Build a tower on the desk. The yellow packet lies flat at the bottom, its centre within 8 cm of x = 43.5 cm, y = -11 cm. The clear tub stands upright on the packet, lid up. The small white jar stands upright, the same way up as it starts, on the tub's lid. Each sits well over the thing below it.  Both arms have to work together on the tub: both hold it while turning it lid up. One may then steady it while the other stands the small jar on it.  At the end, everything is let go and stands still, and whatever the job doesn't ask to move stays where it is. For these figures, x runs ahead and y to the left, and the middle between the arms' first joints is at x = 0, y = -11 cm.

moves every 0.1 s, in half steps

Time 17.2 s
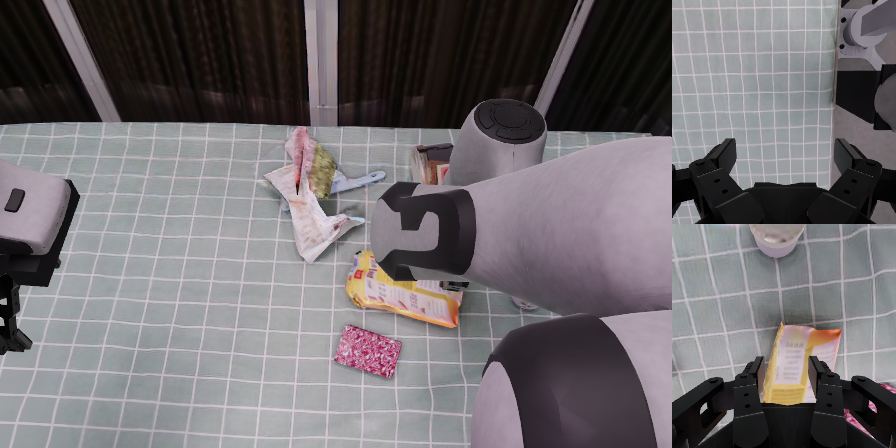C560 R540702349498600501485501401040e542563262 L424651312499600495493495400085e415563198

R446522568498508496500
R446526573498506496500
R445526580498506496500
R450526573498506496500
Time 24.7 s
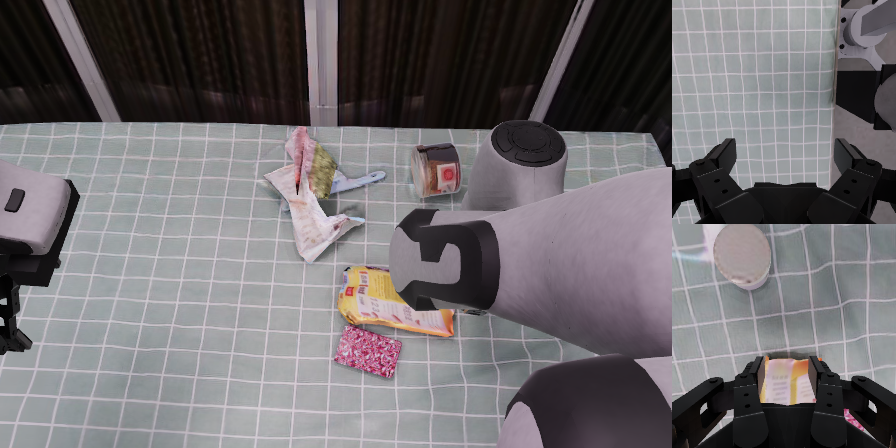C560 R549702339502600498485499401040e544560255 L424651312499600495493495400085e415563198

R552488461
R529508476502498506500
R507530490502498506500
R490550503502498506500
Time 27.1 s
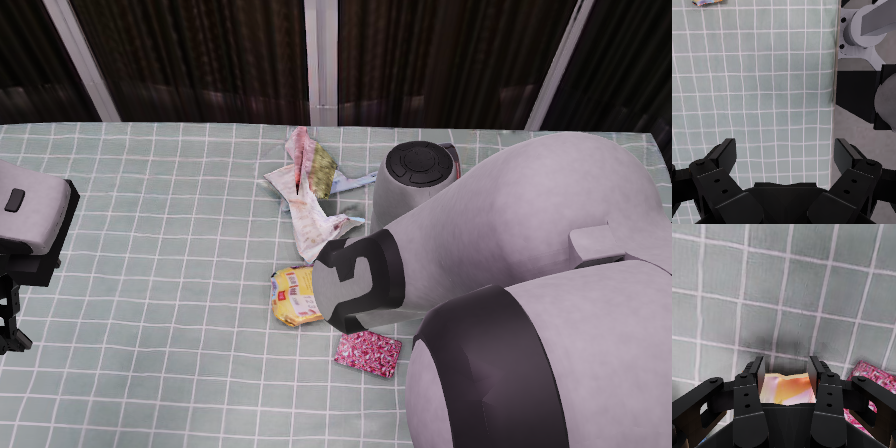C560 R523715345501600502514502401040e536568269 L424651312499600495493495400085e415563198

R470514526496492502500
R472516526496492502500
R472516526496492500500
R470516526496490500500
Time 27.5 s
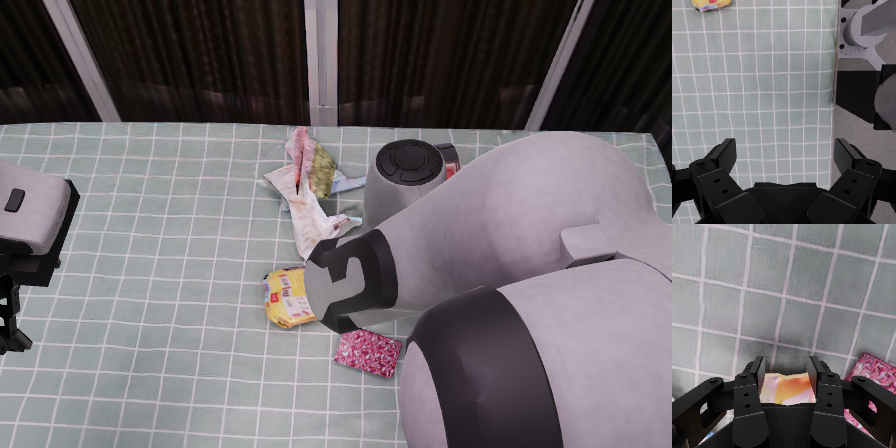C560 R520715346500600502516502401040e536568269 L424651312499600495493495400085e415563198

R472514526496492500500
R477514523496494502500
R483514523496496502500
R487514523
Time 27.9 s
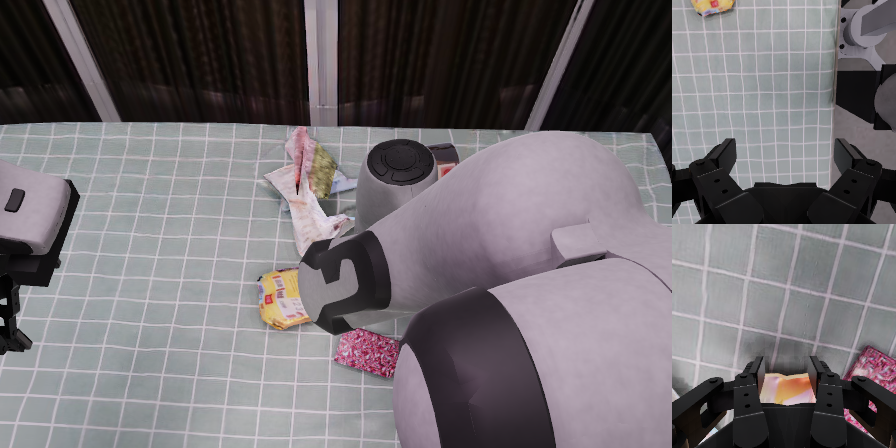C560 R518715346501600502518502402040e535568269 L424651312499600495493495400085e415563198

R489514523
R489514523
R489514523
R493510520
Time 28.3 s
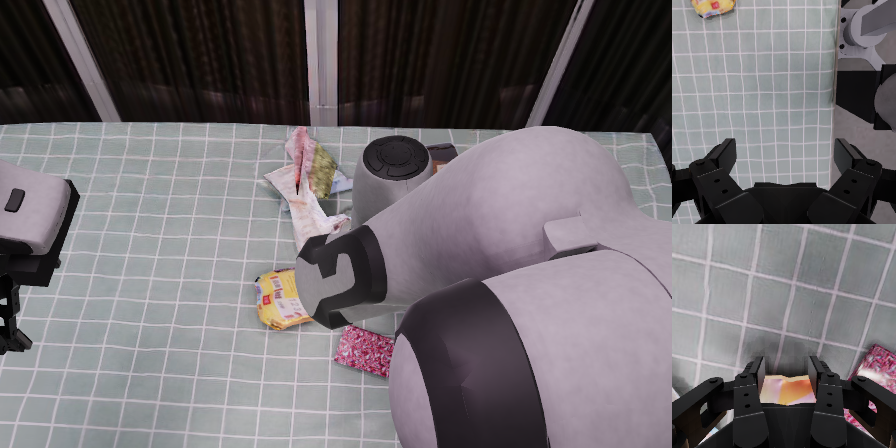C560 R517717347500600500519500402040e535569271 L424651312499600495493495400085e415563198

R497506514
R500500506
R502496500
R502492496
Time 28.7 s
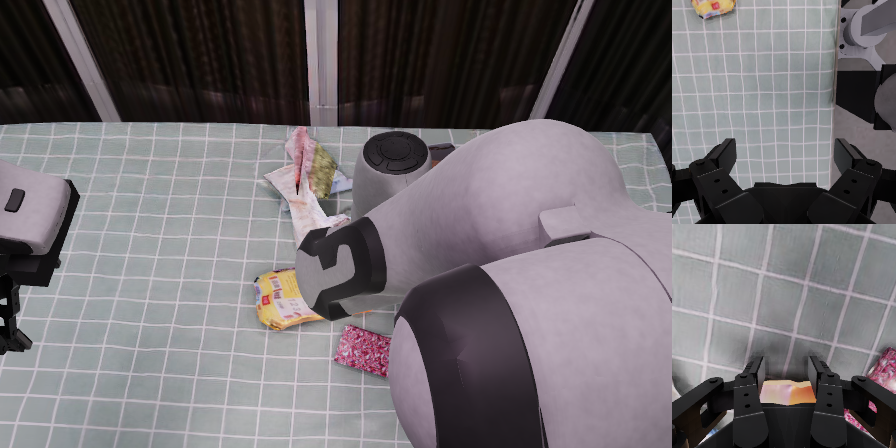C560 R517718349500600500520500402040e535571273 L424651312499600495493495400085e415563198

R500492494
R500492494
R500492494
R500492494
R500492494
R500492494
R500492494
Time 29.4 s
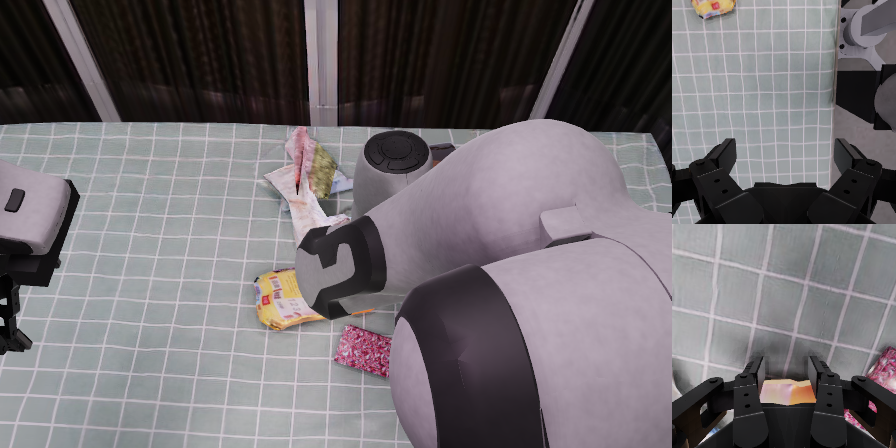C560 R517718349500600500519500402040e535571273 L424651312499600495493495400085e415563198

R500494494
R502496494
R501498492
R502500494
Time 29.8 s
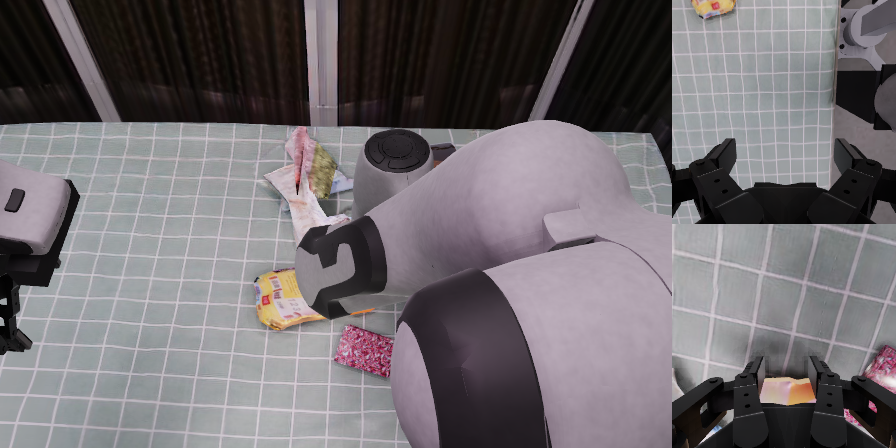C560 R517717349500600500519500402040e535570273 L424651312499600495493495400085e415563198

R500502496
hold
hold
hold
hold
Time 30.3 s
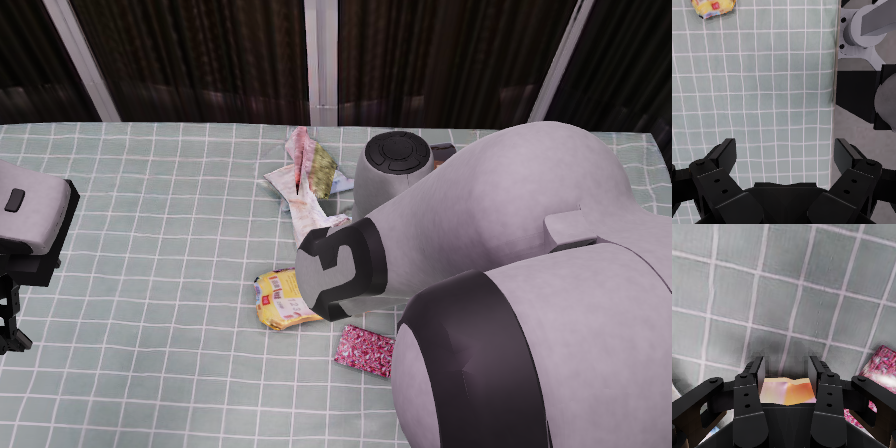C560 R517717348500600500519500402040e535570272 L424651312499600495493495400085e415563198

R508476505500496500540
R518454507500492500540
R520416507500478500540
R522386505500466498532
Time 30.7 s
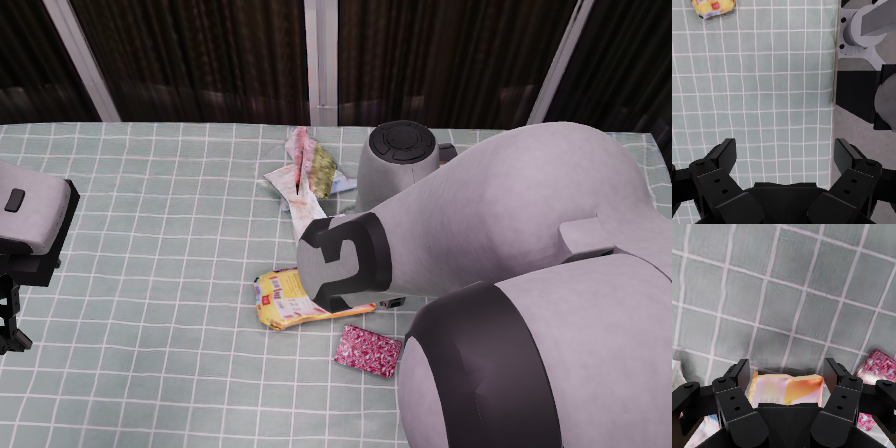C560 R518711349500600500526500403072e536568269 L424651312499600495493495400085e415563198

R523376515500456500519
R524378525500452500507
R524410535500450500500
R525442545500450500500
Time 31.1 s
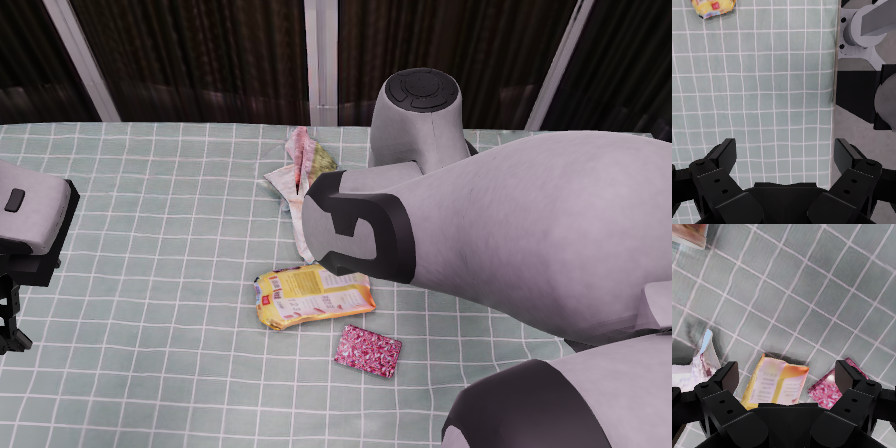C560 R521694352500600501550501413085e539562258 L424651312499600495493495400085e415563198

R526474557498450500500
R526494564496450498500
R529504576496450498500
R530514588496450498500
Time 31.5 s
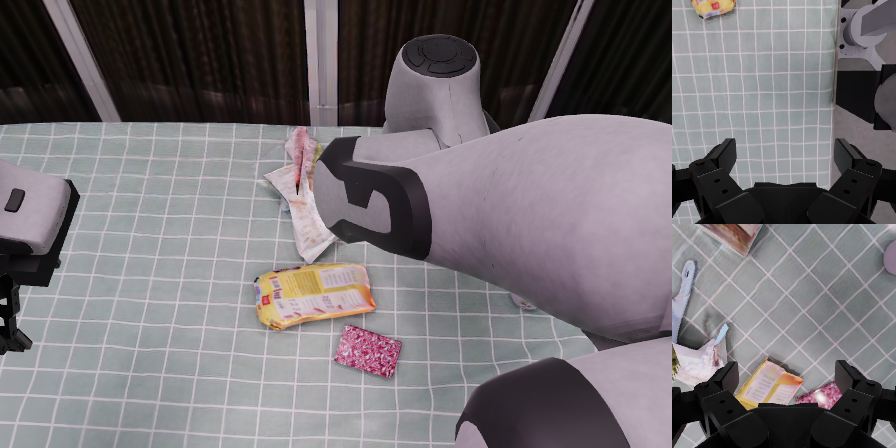C560 R525689357500600501571501429085e540562259 L424651312499600495493495400085e415563198

R534520596496450498500
R536524600496450498500
R538526602498450498500
R540524602498448496500
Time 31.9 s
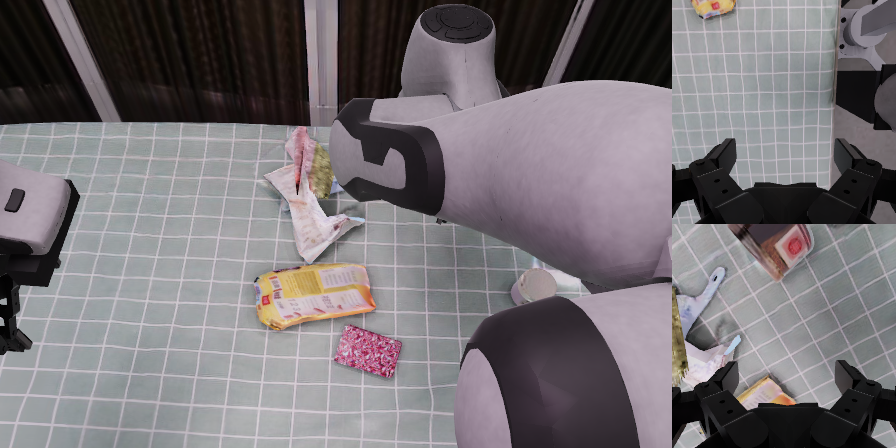C560 R529689368498600501587502450085e542566266 L424651312499600495493495400085e415563198

R540524602498448496500
R542522602498448494500
R544522601498448494500
R546522601498448494500
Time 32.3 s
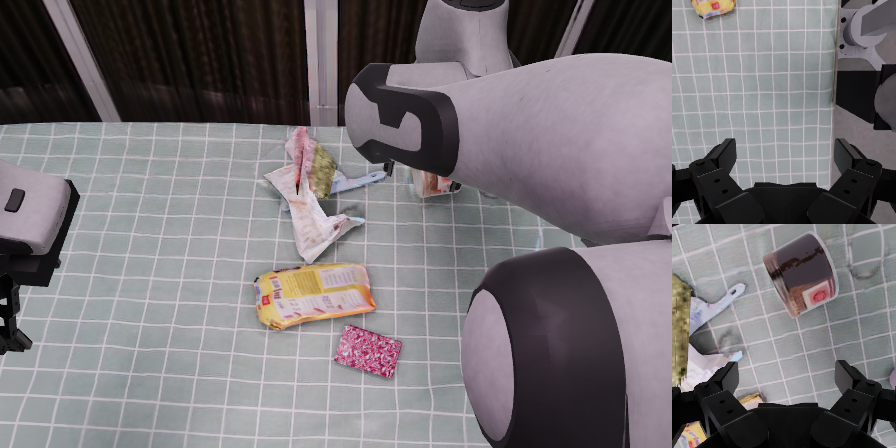C560 R533689379497600501597503476085e544571273 L424651312499600495493495400085e415563198

R539522580498464494500
R539522576498466494500
R536522570498468492500
R536520568499468492500
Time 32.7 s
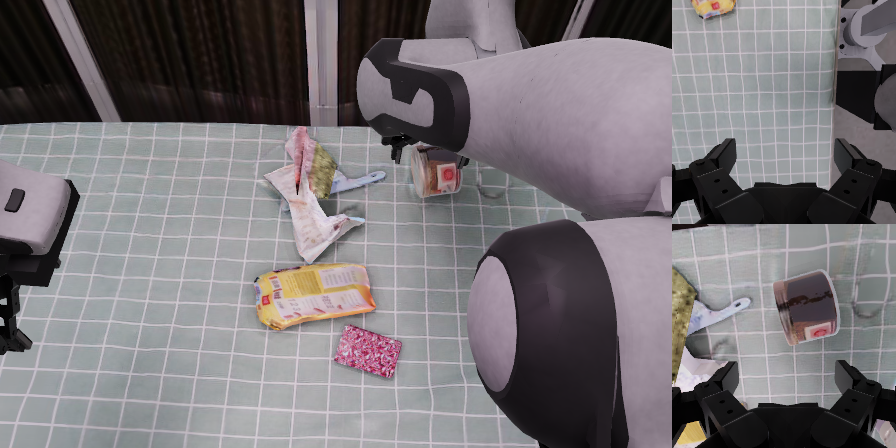C560 R536689386497600500600503494085e546575279 L424651312499600495493495400085e415563198

R532518558499478492500
R531518554500482494500
R531518548498484494500
R533518546498484494500
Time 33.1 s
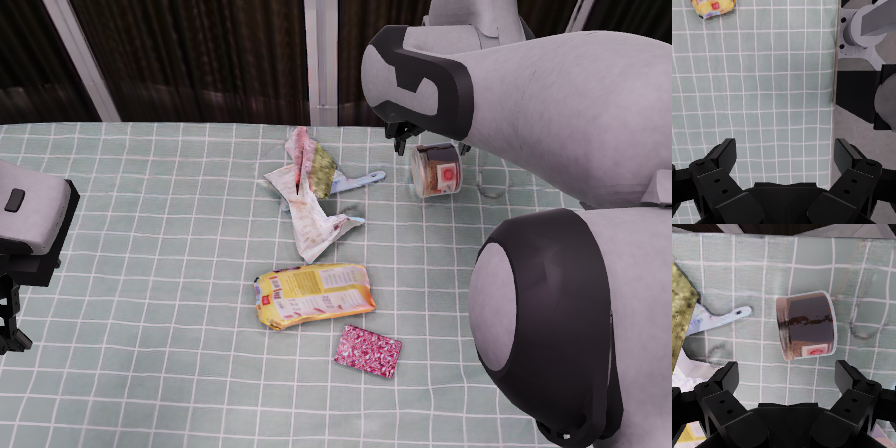C560 R537689391497600500600503504085e547578282 L424651312499600495493495400085e415563198

R533518546500484494500
R533520544499486492500
R533520542499486492500
R533520542498486492500
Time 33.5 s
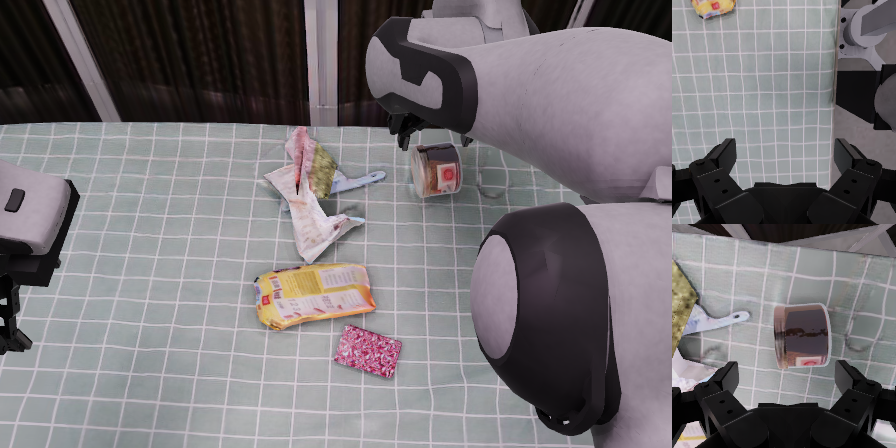C560 R538689394497600500599503512085e548580284 L424651312499600495493495400085e415563198

R530520538498490494500
R528518532500494494500
R528518528500498494500
R526518524500500494500
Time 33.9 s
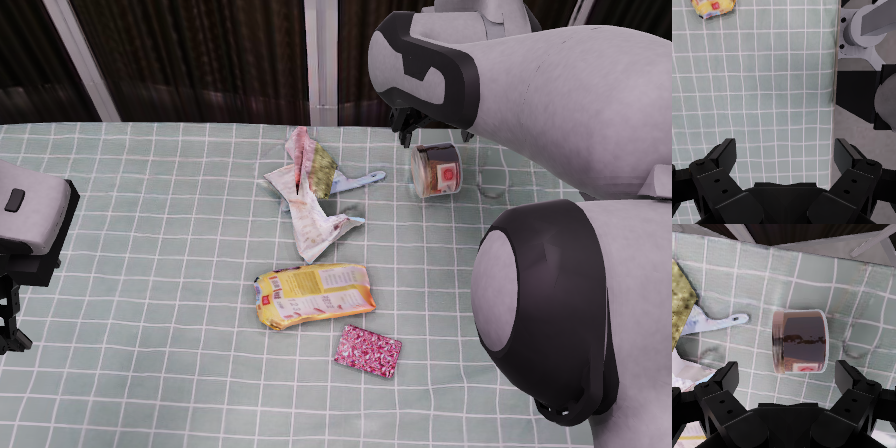C560 R539690395497600500599503515085e548582285 L424651312499600495493495400085e415563198

R525518522499500492500
R525518522499500492500
R521516521
R515512517
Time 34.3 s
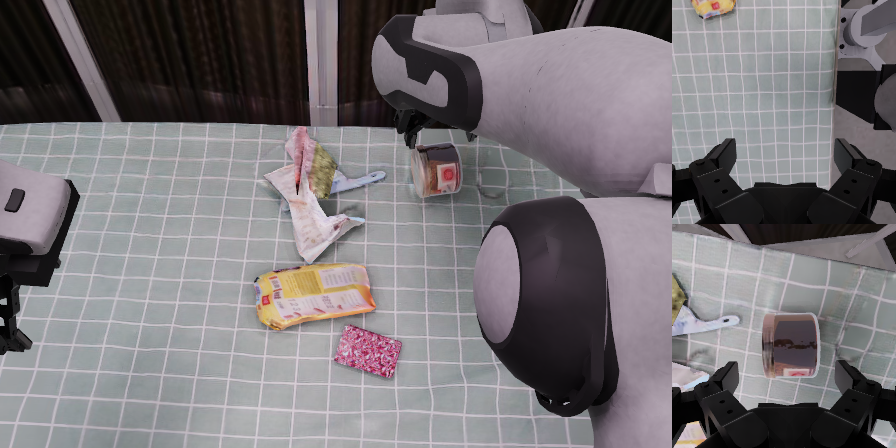C560 R541692397499600500599501516085e549583287 L424651312499600495493495400085e415563198

R507504512
R500498506
R496492500
R496492496
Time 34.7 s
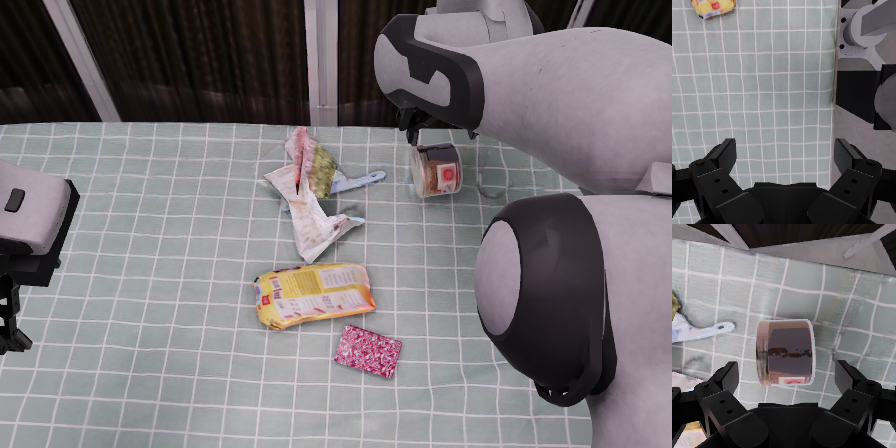C560 R542692399500600500599500515085e550585288 L424651312499600495493495400085e415563198

R498494496
R500496494
R502496494
R502496494
R502496494
R502496494
R502496494
R501520492
R503542490
R503560490500498500500
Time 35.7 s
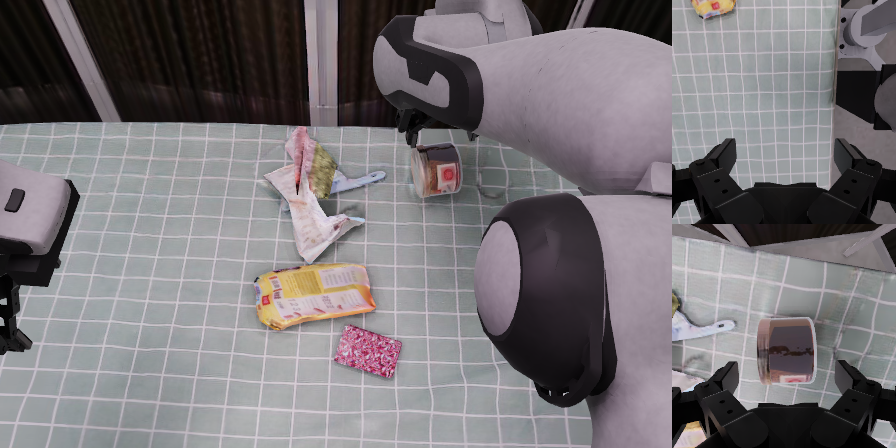C560 R542694398500600499599500515085e550585288 L424651312499600495493495400085e415563198

R502570494
R500570500
R498564504
R499550508
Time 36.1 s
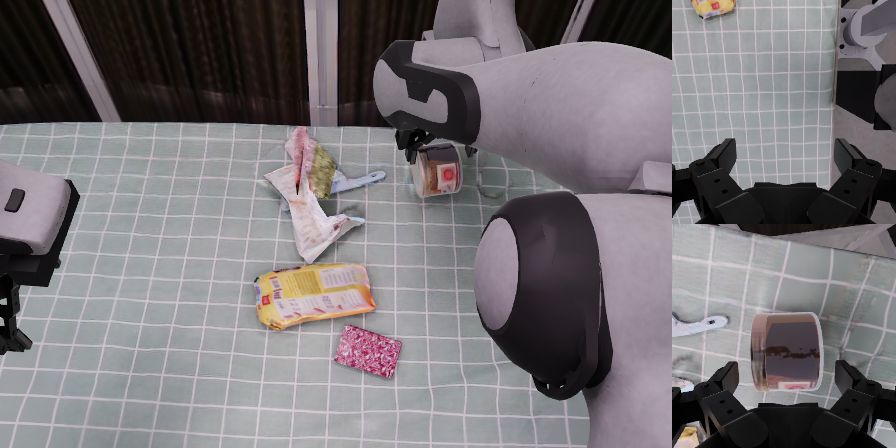C560 R542701396500600498599500515085e550587290 L424651312499600495493495400085e415563198

R499542508
R499536510
R499536510
R501536508
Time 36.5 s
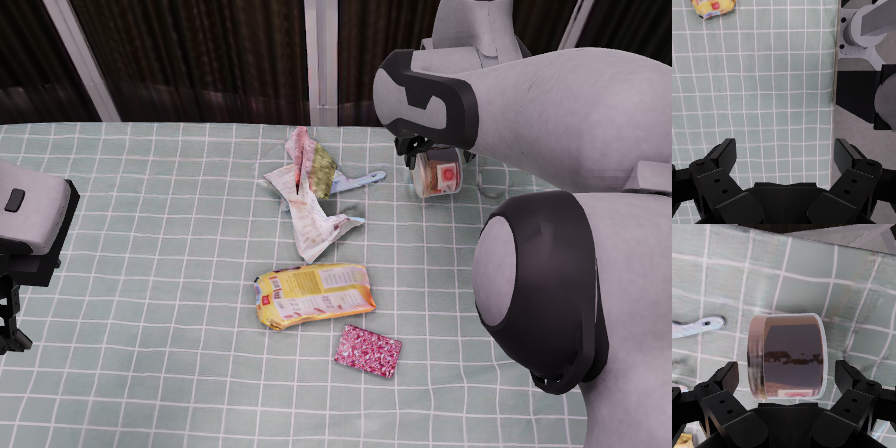C560 R542704396500600498599500516085e550588291 L424651312499600495493495400085e415563198

R501538508504498500500
R501538508
R499532508
R499526508
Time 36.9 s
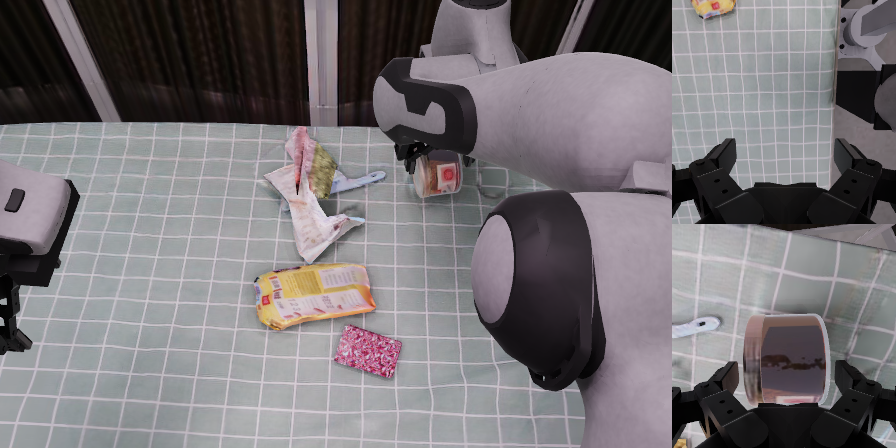C560 R542707396501600498599500516085e550589291 L424651312499600495493495400085e415563198

R499522510
R499520510
R499518510
R499518510
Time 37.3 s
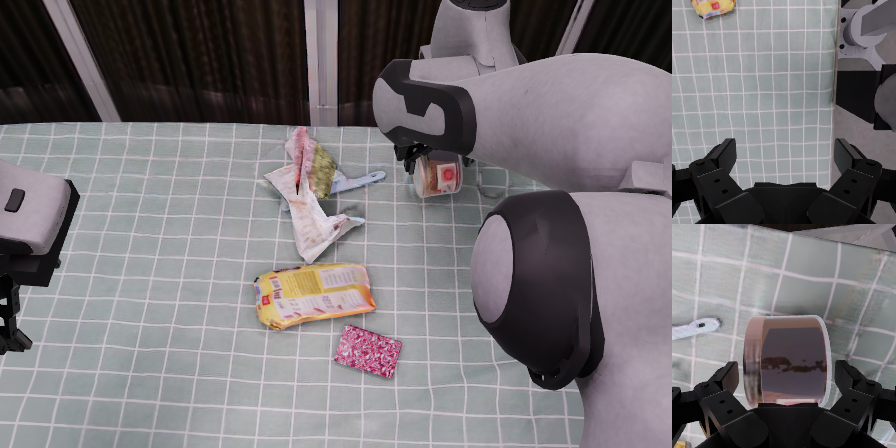C560 R542707396501600499599500516085e550590291 L424651312499600495493495400085e415563198

R499518508
R500514504
R500508502
hold
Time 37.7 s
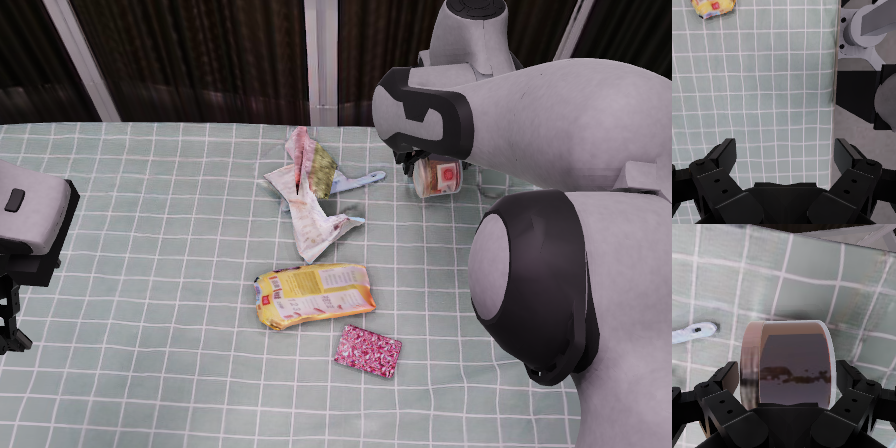C560 R542710396500600500599500516085e550591292 L424651312499600495493495400085e415563198

R500496502
R500494502
R500494502
R500494502
R500494502
R500494502
R500494500
R500496500
hold
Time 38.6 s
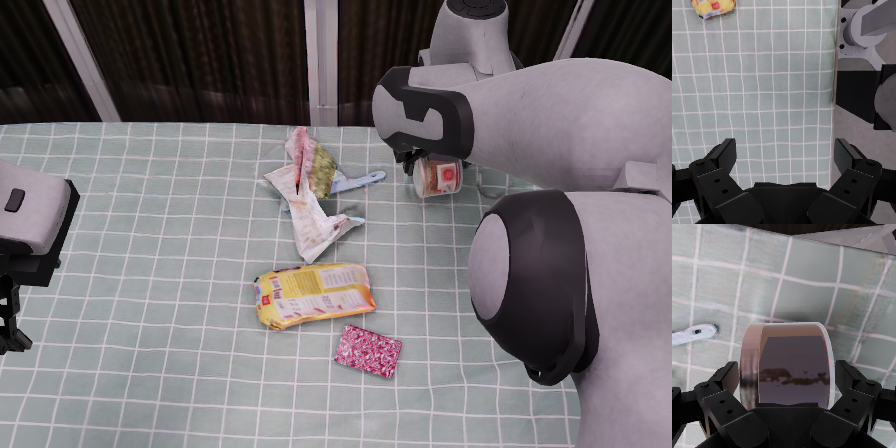C560 R542710397500600500599500516085e550591292 L424651312499600495493495400085e415563198

hold
hold
R500498498498500500460
R500498498498500500460
R500498498498500500460
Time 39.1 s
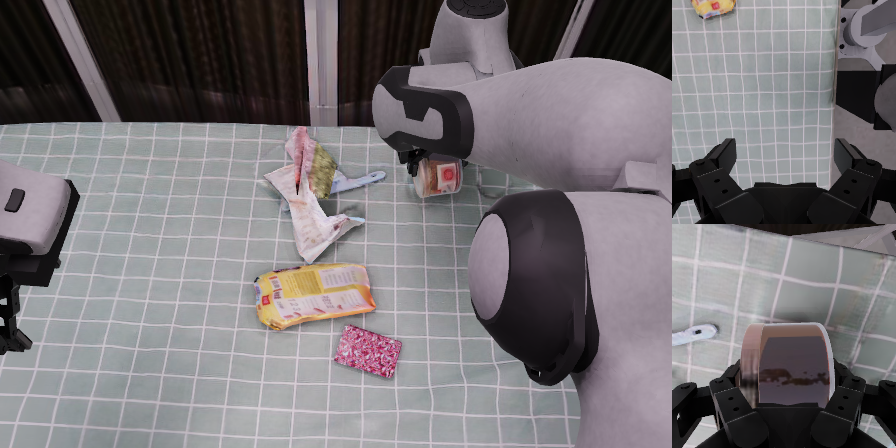C560 R542709397500600500599500516064e550591292 L424651312499600495493495400085e415563198

R500498496498500500460
R500500496500500500460
R500500498500500502460
R502500498500500502460
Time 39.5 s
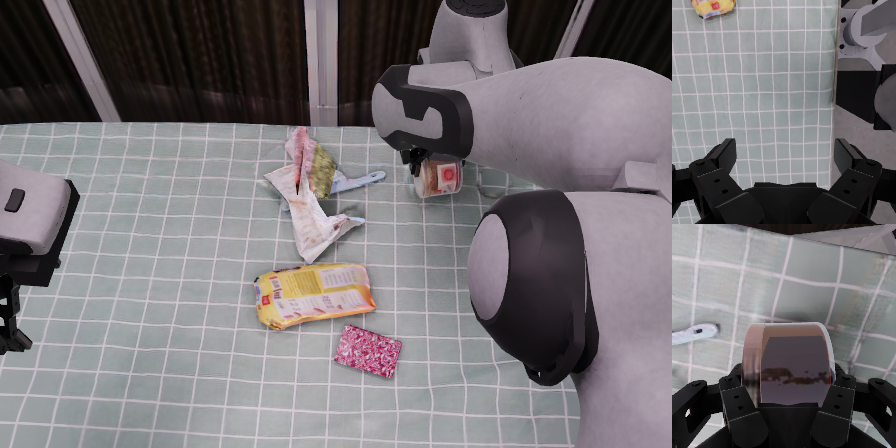C560 R542709397500600500599500516058e550591292 L424651312499600495493495400085e415563198

R502500498500500502460
hold
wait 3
R500474498 L519516511499500484500
R498446498 L538530524498498468500
